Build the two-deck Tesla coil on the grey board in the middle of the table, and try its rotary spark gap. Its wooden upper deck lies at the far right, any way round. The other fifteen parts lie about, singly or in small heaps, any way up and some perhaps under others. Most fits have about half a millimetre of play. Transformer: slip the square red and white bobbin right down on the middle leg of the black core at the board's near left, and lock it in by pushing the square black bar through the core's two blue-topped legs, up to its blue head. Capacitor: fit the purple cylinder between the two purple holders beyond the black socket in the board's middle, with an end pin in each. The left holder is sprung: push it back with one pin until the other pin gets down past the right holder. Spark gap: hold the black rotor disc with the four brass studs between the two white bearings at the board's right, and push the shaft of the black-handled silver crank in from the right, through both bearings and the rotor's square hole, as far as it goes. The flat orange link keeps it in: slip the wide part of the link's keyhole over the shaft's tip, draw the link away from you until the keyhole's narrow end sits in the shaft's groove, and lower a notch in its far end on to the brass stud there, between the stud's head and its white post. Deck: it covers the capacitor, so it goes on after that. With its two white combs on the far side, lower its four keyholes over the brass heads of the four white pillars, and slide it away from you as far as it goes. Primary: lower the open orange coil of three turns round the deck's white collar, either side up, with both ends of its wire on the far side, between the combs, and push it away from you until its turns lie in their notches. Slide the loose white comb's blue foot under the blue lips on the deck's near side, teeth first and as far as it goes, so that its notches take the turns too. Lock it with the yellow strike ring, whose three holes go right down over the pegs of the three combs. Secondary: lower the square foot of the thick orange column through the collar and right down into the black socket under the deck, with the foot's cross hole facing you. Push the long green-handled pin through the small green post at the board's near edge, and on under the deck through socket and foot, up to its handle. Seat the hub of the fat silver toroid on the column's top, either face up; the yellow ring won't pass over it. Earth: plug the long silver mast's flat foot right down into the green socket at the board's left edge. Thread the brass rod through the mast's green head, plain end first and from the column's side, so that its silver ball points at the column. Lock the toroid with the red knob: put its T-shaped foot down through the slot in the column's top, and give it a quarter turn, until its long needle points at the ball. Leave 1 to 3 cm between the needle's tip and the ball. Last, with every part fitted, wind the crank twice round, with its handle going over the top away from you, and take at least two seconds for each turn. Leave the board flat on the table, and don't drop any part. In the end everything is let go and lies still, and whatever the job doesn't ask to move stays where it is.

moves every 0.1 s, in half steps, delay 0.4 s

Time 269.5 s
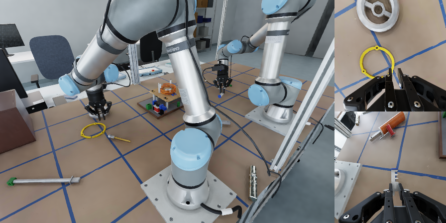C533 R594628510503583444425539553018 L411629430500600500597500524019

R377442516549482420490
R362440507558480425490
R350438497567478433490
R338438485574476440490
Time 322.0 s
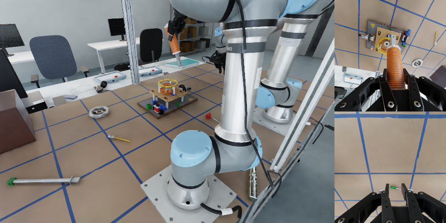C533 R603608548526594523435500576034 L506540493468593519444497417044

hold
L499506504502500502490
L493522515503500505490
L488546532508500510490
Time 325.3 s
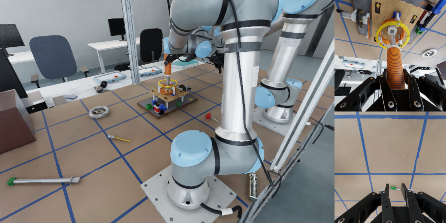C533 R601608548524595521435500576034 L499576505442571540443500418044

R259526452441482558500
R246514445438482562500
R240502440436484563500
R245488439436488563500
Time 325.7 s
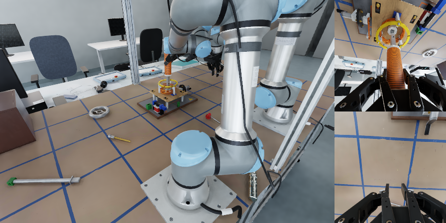C533 R583613546508599507430501572034 L499576506442571540443500418044

R259476440438490560500
R280468446443494555500
R309466453449496548500
R344466463458498539500
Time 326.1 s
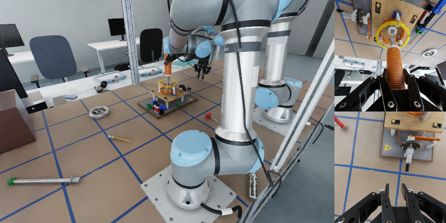C533 R553615540483597480425500566034 L499576506442571540443500418044

R387474475468498529500
R428482485480500519500
R457490490488500512500
R479494494495500505500
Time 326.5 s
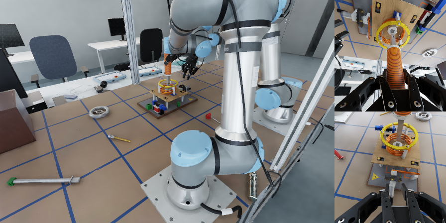C533 R527611533463583459424498565034 L499576506442571540443500418044

R488498498
R494500499
hold
hold
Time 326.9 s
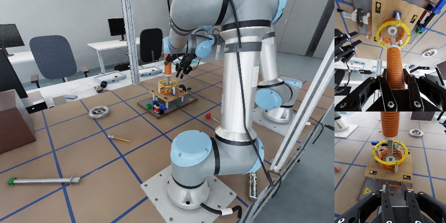C533 R519609531457577452424498565034 L499576506442571540443500418044

hold
hold
hold
L503512496
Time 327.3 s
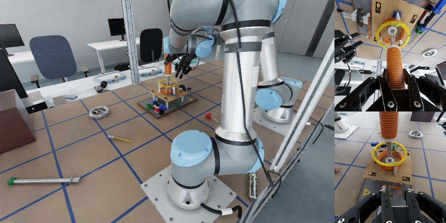C533 R518609531457576452424498565034 L499576506442571540443500418044

L507520495500498500490
L507526495
L507530495
L505530497
L504526499
L502524500
L502522500
L502518500
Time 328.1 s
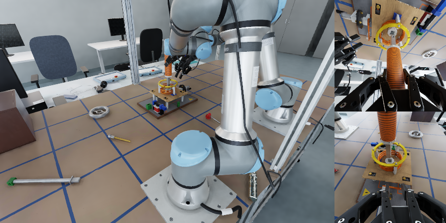C533 R518609531457576452424498565034 L500579505442571540444500417044

L502516500
L502514500
L502514500
L502514500
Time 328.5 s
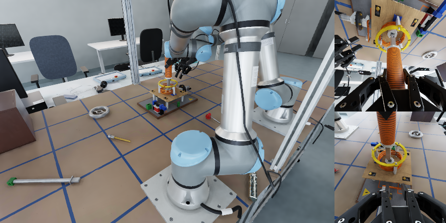C533 R518609531457576452424498565034 L500581505442571540444500417044

L502514500
L500522500
L500532500
L500528500
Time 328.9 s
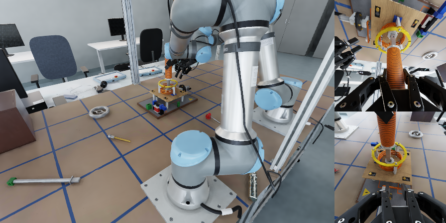C533 R518609531457576452424498565034 L500582505442571540444500417044

L502536500
L502546498
L503548496
L503556496
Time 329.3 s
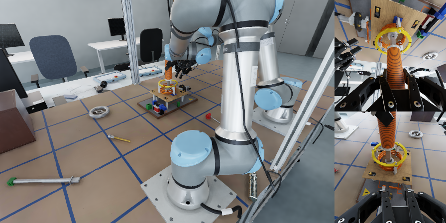C533 R518609531457576452424498565034 L500584505441570540444501417045

L500500500500500500490
hold
L500498498
L500496498
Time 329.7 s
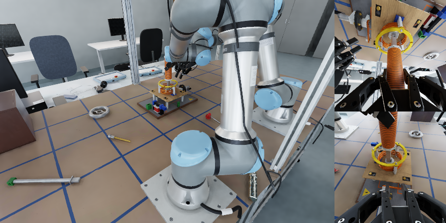C533 R518609531457576452424498565034 L500584505441570541444501417044

hold
hold
hold
hold
hold
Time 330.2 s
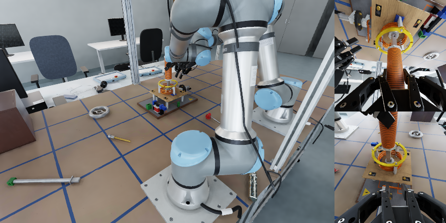C533 R518609531457576452424498565034 L500584505441570541444501417044

hold
L500500500
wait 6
L500500498
L500498498
L500496498
L500494500
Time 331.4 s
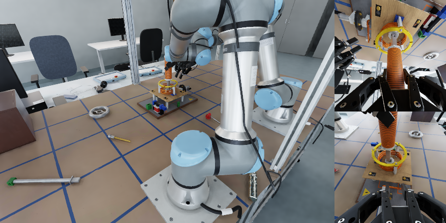C533 R518609531457576452424498565034 L500584505441570541444502417044

L500494500
L500496500
L500496500
L500496502
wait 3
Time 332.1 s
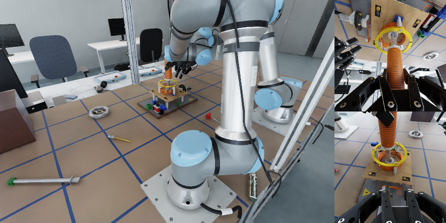C533 R518609531457576452424498565034 L500583505441570541444501417044

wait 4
L500500500
L500498500502500502490
L498498502
hold
hold
L500504500502502502490
L502504500
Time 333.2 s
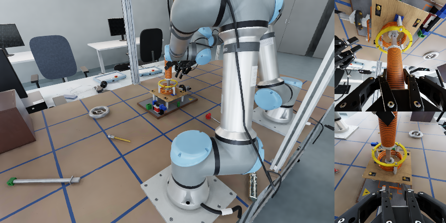C533 R518609531457576452424498565034 L499583505441569541444502417044

L502504500
hold
L500506500
L500508500
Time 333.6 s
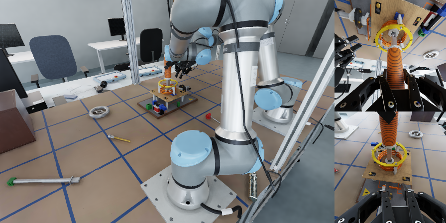C533 R518609531457576452424498565034 L499582505440568542444502417044

L500510500
L500510500
L500510502
L500510502
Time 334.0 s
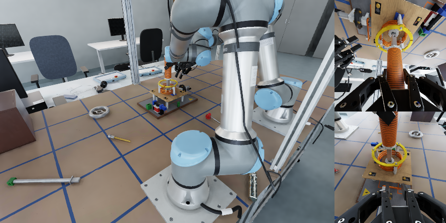C533 R518609531457576452424498565034 L499583506440568542443502418044

L500510500
L500508500
L498510500
L498512500
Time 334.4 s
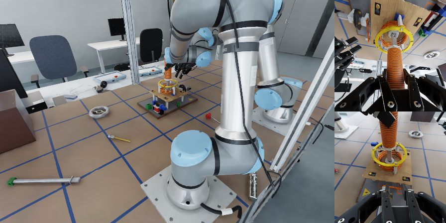C533 R518609531457576452424498565034 L499584506440568542443502418044

L498514500
L498516500
L498518500
L500518500
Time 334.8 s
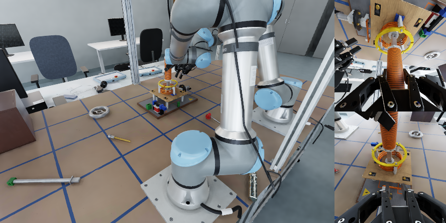C533 R518609531457576452424498565034 L499586506440568542443502418044

L500518500
L498518500
L498518500
L498518500
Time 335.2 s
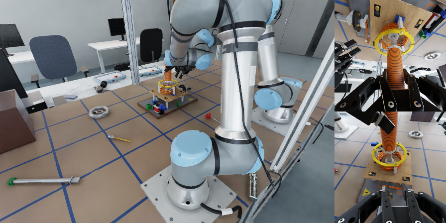C533 R518609531457576452424498565034 L499588506440568543443502418044

L498518500
L498518502
L498518502
L498518502
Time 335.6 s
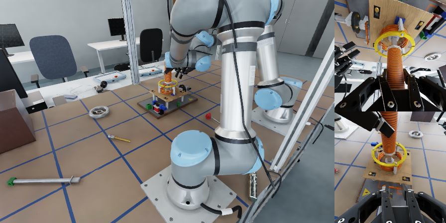C533 R518609531457576452424498565034 L499590506440568542443502418044

L498518500
L498518500
L498516500
L498514500
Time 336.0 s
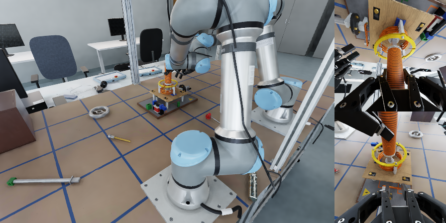C533 R518609531457576452424498565034 L499592506440568543443502418044

L498512500
L498510500
L498510500
L498508502
